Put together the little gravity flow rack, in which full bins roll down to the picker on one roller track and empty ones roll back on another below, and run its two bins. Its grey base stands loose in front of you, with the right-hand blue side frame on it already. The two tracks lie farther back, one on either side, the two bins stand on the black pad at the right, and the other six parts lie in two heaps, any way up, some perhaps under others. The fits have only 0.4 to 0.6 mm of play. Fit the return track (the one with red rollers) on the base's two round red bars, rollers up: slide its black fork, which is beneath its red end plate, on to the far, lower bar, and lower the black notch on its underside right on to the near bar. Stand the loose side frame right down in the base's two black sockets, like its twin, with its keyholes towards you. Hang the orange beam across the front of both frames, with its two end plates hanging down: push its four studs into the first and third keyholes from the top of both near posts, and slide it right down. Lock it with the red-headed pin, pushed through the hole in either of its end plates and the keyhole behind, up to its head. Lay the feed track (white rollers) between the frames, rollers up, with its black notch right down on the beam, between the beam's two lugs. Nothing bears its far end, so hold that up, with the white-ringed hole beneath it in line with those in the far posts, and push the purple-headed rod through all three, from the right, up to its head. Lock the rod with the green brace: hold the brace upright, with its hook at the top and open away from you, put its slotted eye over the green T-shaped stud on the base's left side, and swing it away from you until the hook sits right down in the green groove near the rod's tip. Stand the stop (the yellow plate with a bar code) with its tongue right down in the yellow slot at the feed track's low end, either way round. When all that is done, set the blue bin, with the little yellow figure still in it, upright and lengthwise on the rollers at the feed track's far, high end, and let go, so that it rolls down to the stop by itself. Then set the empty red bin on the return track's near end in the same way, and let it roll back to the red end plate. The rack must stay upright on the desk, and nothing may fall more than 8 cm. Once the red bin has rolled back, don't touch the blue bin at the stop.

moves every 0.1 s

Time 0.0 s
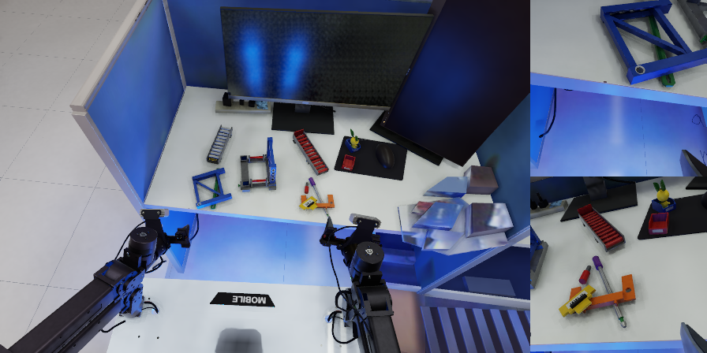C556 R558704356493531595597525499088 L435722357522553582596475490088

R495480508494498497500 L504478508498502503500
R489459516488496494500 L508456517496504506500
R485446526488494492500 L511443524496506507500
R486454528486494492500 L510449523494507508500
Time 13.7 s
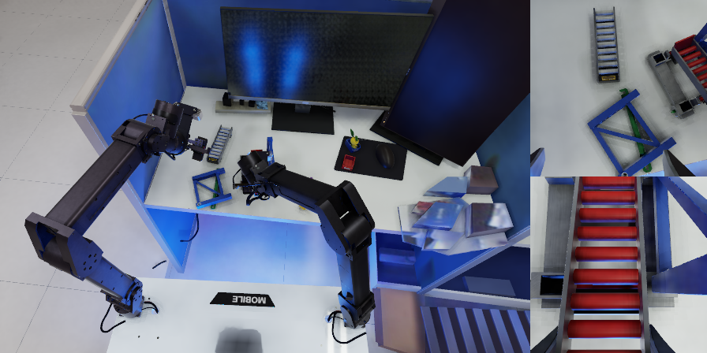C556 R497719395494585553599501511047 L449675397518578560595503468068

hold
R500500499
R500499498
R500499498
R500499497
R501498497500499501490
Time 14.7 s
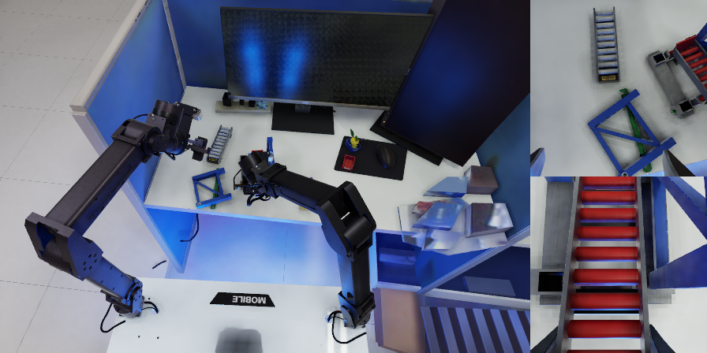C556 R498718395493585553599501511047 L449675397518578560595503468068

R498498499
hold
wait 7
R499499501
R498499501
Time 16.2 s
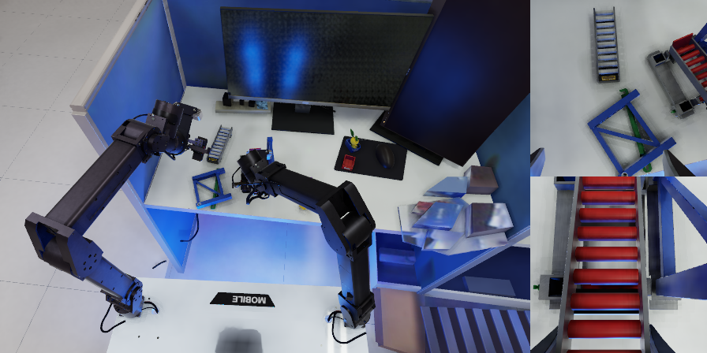C556 R496718396492584553599502512047 L449675397518578560595503468068

R501504507
R501503509
R500500500500500500490
R500500500
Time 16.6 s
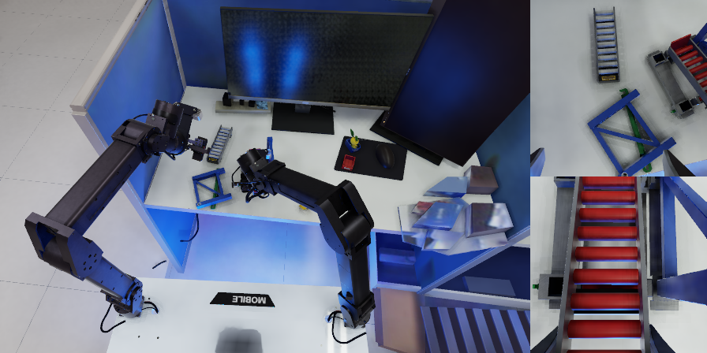C556 R496718396492585552599502513047 L449675397518578560595503468068

hold
hold
hold
R501500500
R501500499
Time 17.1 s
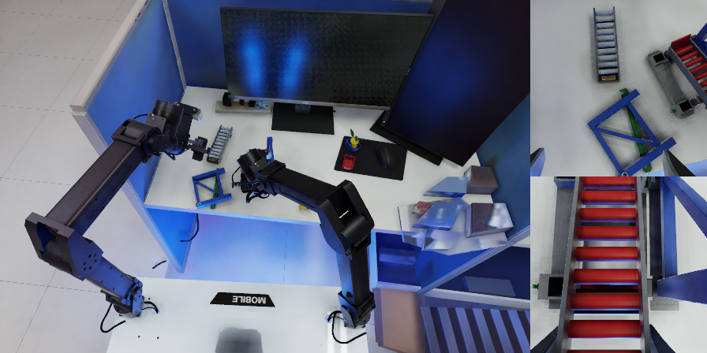C556 R496718396492585552599502513047 L449675397518578560595503468068

R501500498
R503500497
R504500497
R504500497
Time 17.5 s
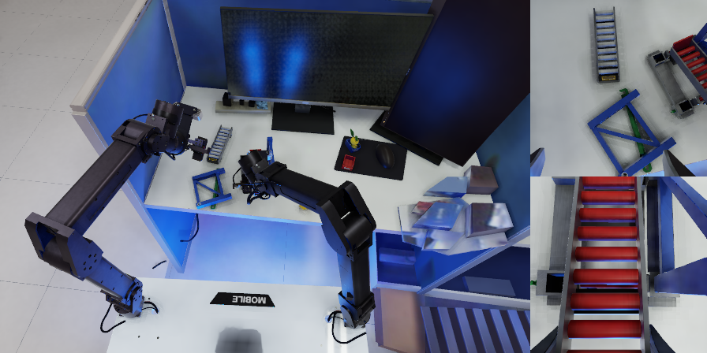C556 R497718395491585552599502513047 L449675397518578560595503468068

R502500498
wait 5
R502500500
hold
R501500501
hold
R501501503500501500490
R500501505
R499502507
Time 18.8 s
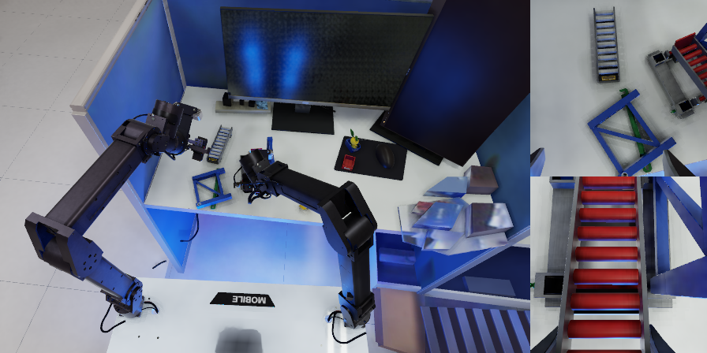C556 R497717396491584553599502512047 L449675397518578560595503468068

R499503507
R500504507
R500503507
R499502509
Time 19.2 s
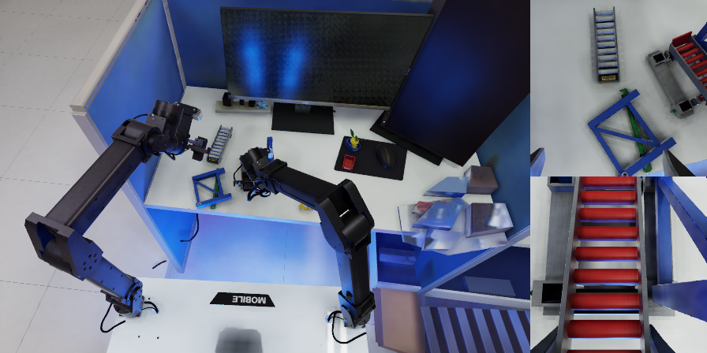C556 R497718397492585552599503512047 L449675397518578560595503468068

R499501509
R500501507
R500500505
R500500504
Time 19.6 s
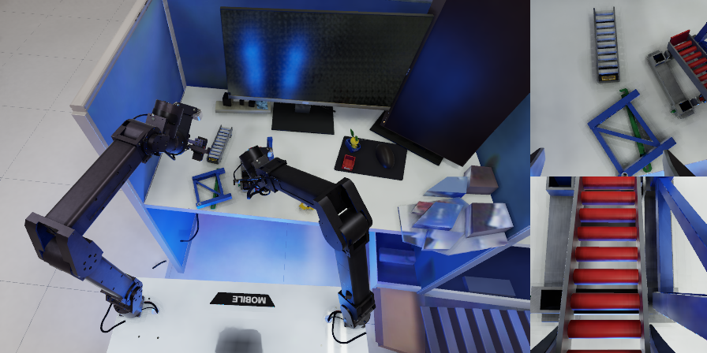C556 R497719399492585552599502512047 L449675397518578560595503468068

R500500504
R500500503
R500500503
R500500503
R500500502
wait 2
R500502501503500500490
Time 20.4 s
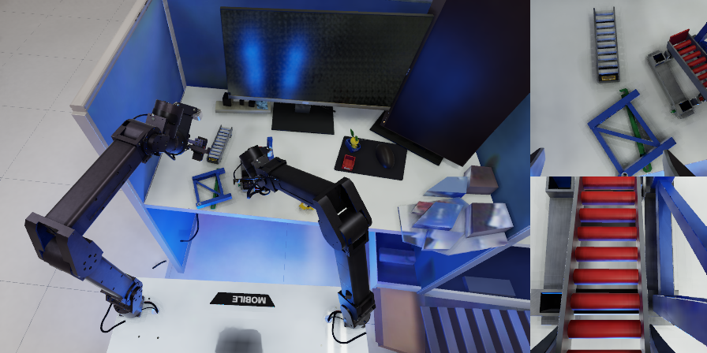C556 R497719399492585552599502512047 L449675397518578560595503468068

R500504500504500500490
R500505500505500500490
R500505500505500501490
R500506500505500501490
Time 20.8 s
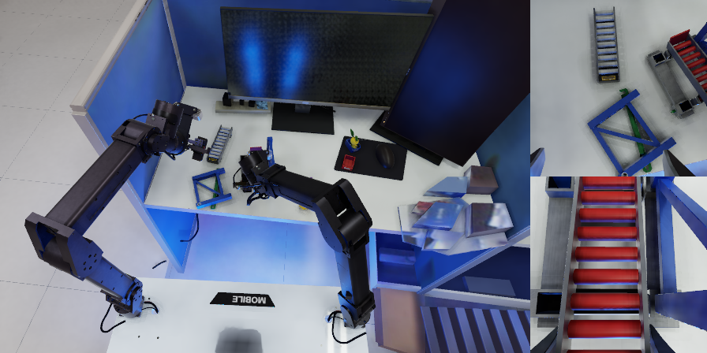C556 R497721399492582557599501512047 L449675397518578560595503468068

R500506500505500501490
R500506499505500501490
R500506499505500501490
R501504500503500501490
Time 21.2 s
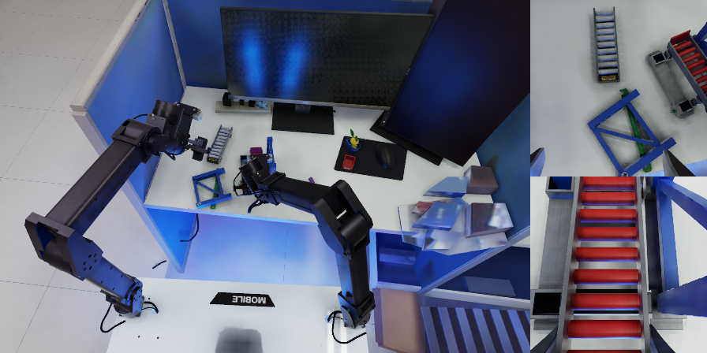C556 R497722398492578562599501512047 L449675397518578560595503468068

R501503500
R500503500
R500503500
R501503500
R500503500
R501503500
R501503500
R500502500 L499515501492489495490
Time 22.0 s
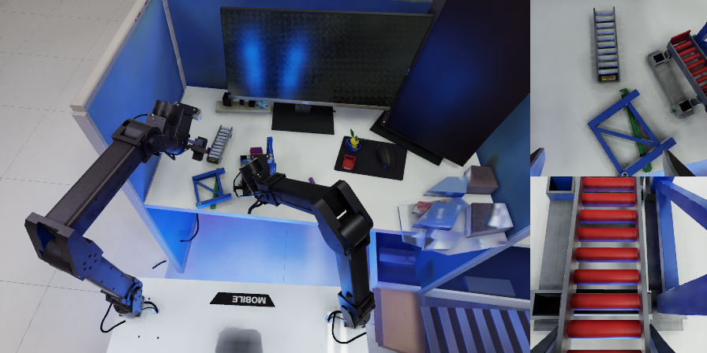C556 R497722398492578563599501512047 L449675397518578560595503468068

R500500501 L498530502483479491490
R500500501500500500515 L497542501477473488486
R501501501500500500515 L497543500476472487491
R501502499499499500511 L498540500477471487487
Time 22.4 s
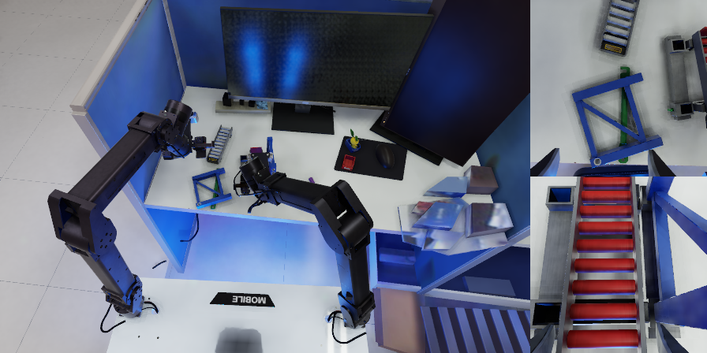C556 R497721400492576564599502511059 L449689399512590542599486503049

R500505495 L498539499477471487491
R501495485497498500500 L498540498477472487486
R502484475497498500500 L498540498477472487490
R500472474504492502500 L499539498476472488487
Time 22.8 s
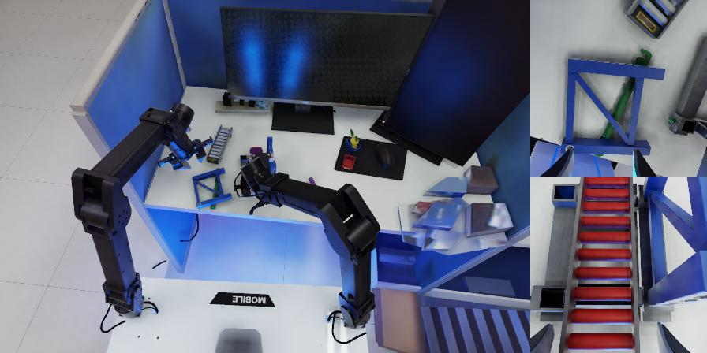C556 R498718397491576564599501512060 L448701400514597522590478537034

R499468477510486504500 L499538498476471488491
R498467483514481505500 L499537498477472488494
R494465485516478506500 L499536498478474488500
R493470487515479505500 L500529497481478490500
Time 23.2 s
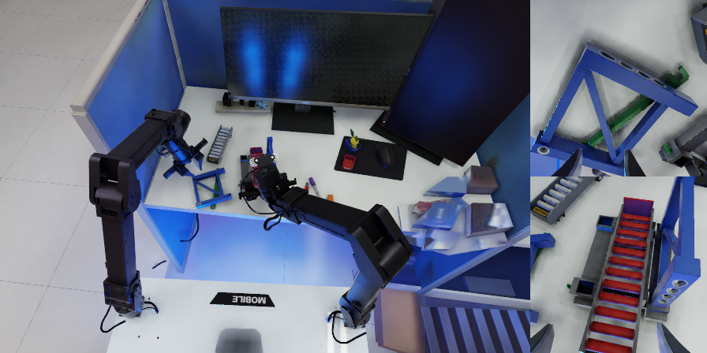C556 R498703389471561573594503534060 L447717402526597499565484574024

R494475489513482504500 L501524496484482492500
R494484492508487503500 L502515496488488494500
R495490494505491502500 L501510497491492496500
R497497495502495501500 L501505496495495498500
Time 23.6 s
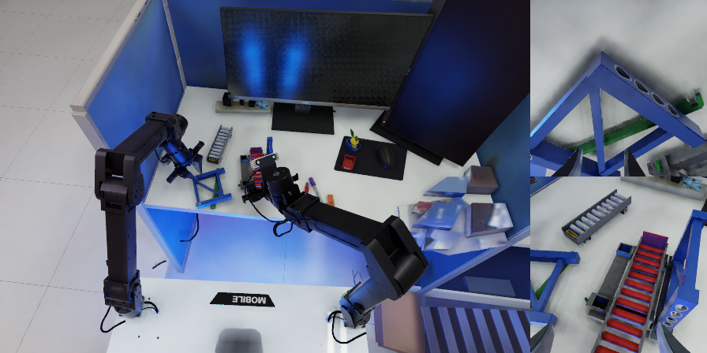C556 R497697387460552576589501546060 L448722403532594492553489584024

R497501495500497500500 L501502495496498499500
R497502496 L501501495497499499500
R498503497 L501501496
R498503497 L500502495
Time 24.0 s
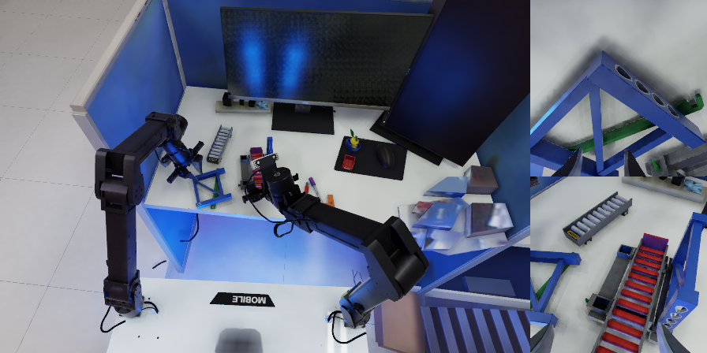C556 R497696387460551576589501547060 L448722403533594491552489585024

R498503496 L500502495
R499502497 L500501496
R499501498 L500501497
hold
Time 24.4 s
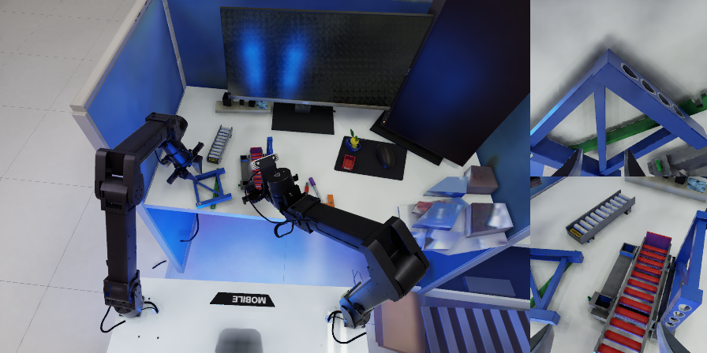C556 R496697386459552575588501548060 L448722402533594490552490585024

hold
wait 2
L505511498
L510522496499500500500
L511523498
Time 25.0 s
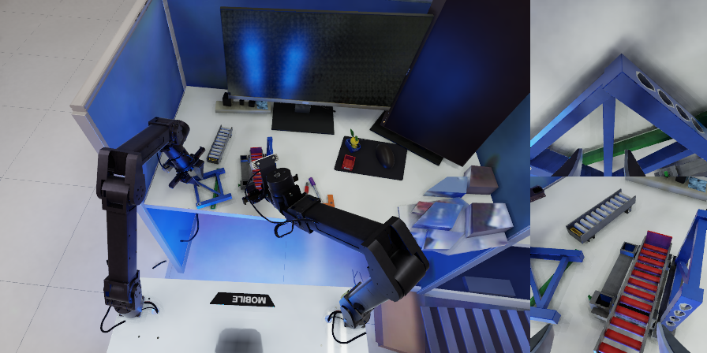C556 R496697386459552575588501548060 L449728400533594488552493585024

L510519501
L506512502
L504509502
L503505501
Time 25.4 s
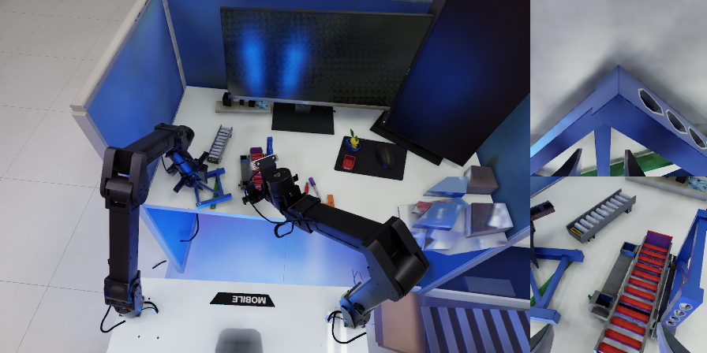C556 R496697386459552575588501548060 L451732400533594488551493585024

L502503501
L502501501500501500476
L501500501500501500476
L501500501500501500490
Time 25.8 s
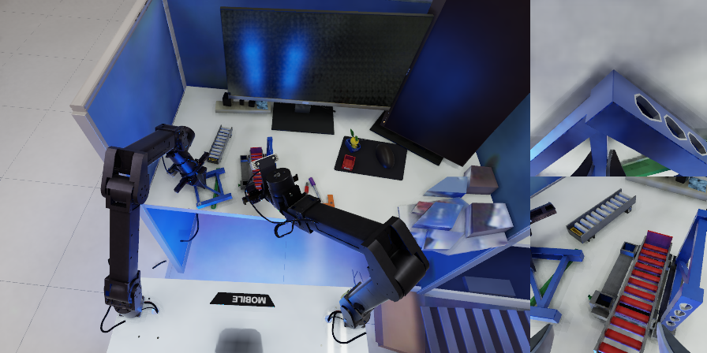C556 R496697386459552575588501548060 L451733400533594488551492585007

L501500501501501500494
L501500501501500500494
L501500500500500500494
L501488500
L501477499
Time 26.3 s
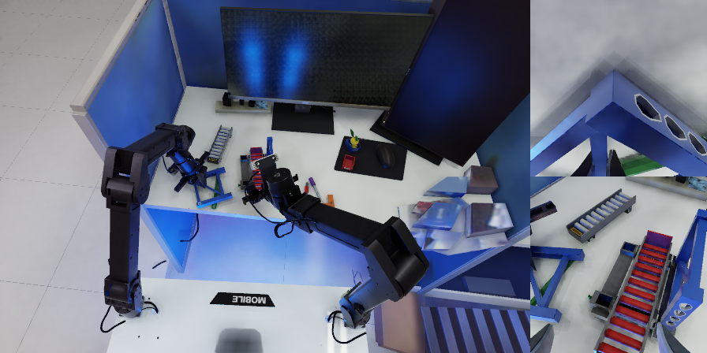C556 R496697386459552575588501548060 L452731400533594488552493585007

L500470500
L499467500
L499478500
L499490499
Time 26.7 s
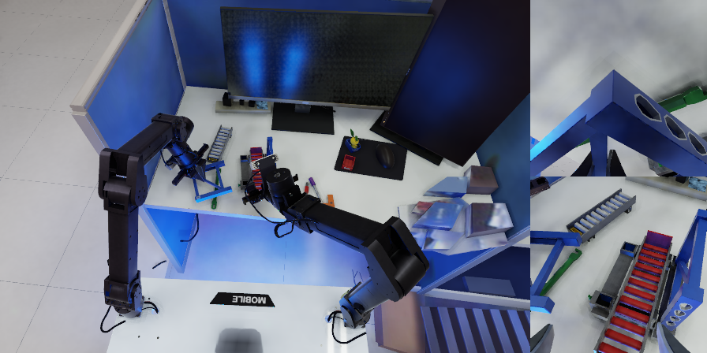C556 R496697386459552575588501548060 L452722401533594488552493585007

L499496499
L499497500
L499497500
L499497500
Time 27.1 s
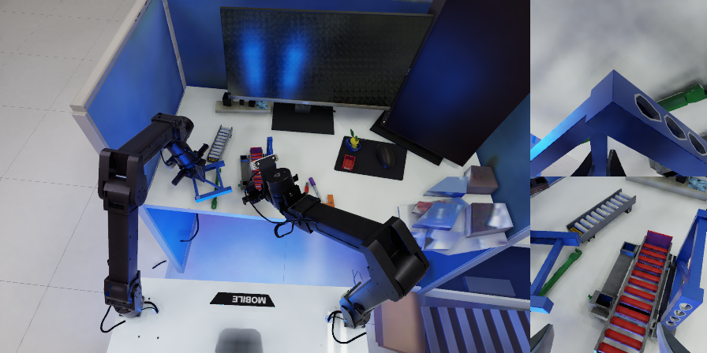C556 R496697386459552575588501548060 L452722400533594488552493585007

L500498500
hold
hold
L506493503511511495494
L512487506521521490494
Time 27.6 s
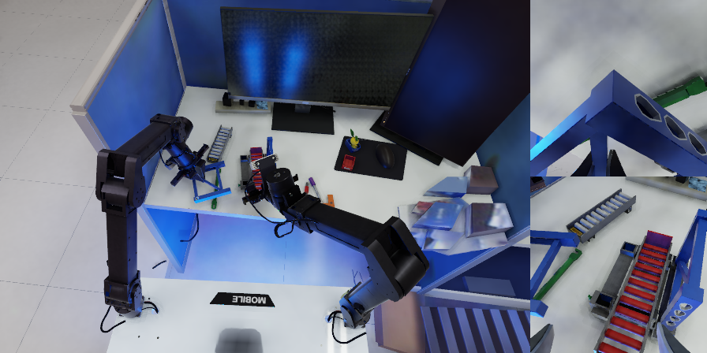C556 R496697386459552575588501548060 L452721400533594489555490583007

L517483510528528488494
L519484512531530489494
L519486511532530491494
L519486512533530491494
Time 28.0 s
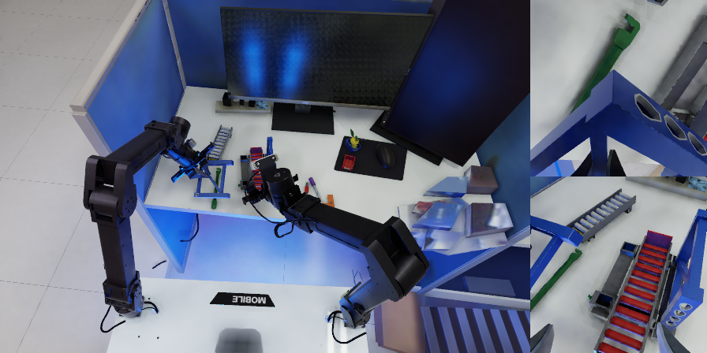C556 R496697386459552575588501548060 L457716401546588507575457550007

L519486512534530493494
L519486512535530494494
L520485512536530495494
L520485512537529496494
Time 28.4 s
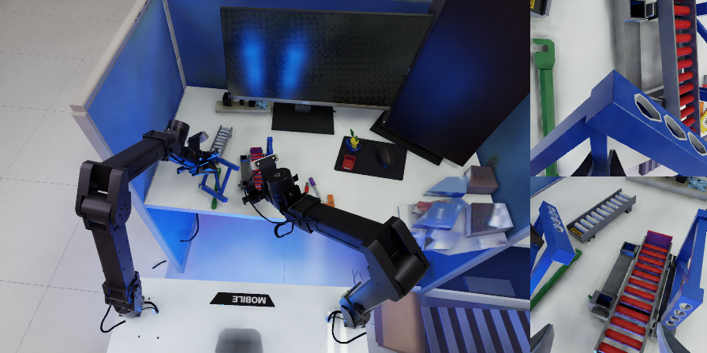C556 R496697386459552575588501548060 L463712402560576523579439493007

L519485512538528497494
L519485511539528498494
L519485511540527499494
L520484511540526499494
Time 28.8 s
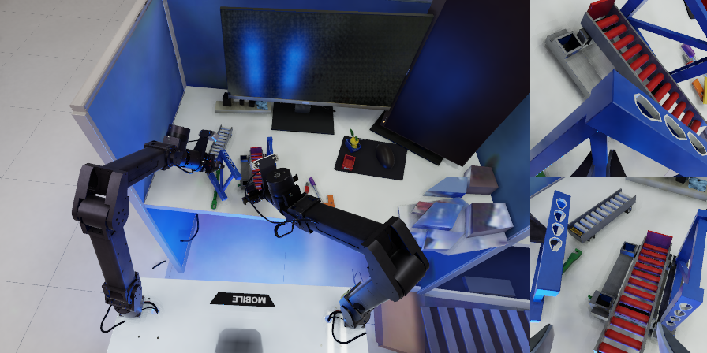C556 R496697386459552575588501548060 L469710404572562531567452443007

L519484511541525500494
L519484510542525501494
L519485509543524501494
L519487509543523501494
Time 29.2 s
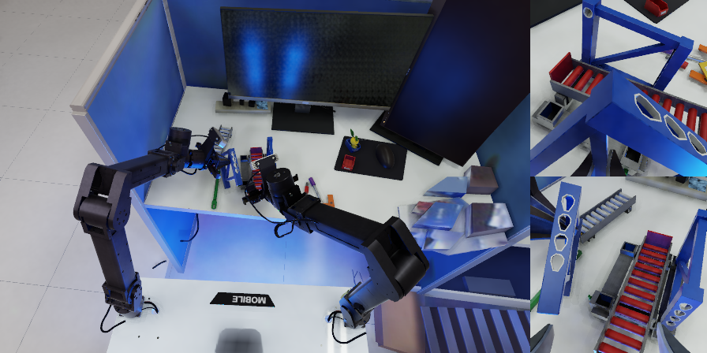C556 R496697386459552575588501548060 L474706407582546535545488411007

L518490508543521502494
L518490508544520503494
L518489507545519503494
L517490506546518503494
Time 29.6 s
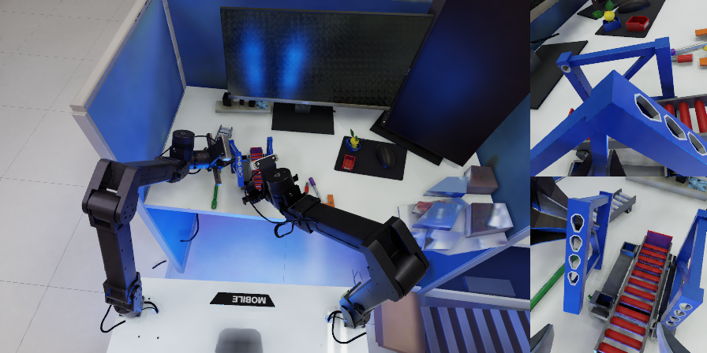C556 R496697386459552575588501548060 L480705410589530534522537410007

L516492506544517503494
L516494505543515503494
L511499504530510501494
L506503502517506500494
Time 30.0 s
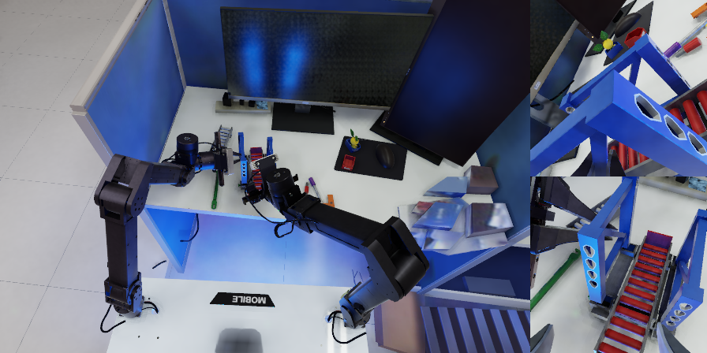C556 R496697386459552575588501548060 L485706412594518529508570429007

L503505502508503499494
L502505502505501499494
L501502501504501499494
L501500501503501499494
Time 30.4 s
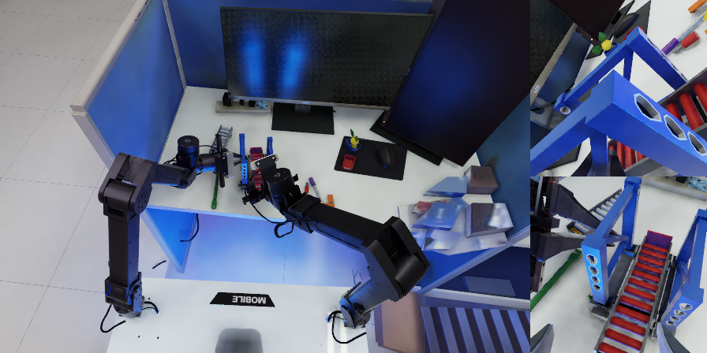C556 R496697386459552575588501548060 L485708412594517529508573432007

L501500501503501499494
hold
hold
L501498501
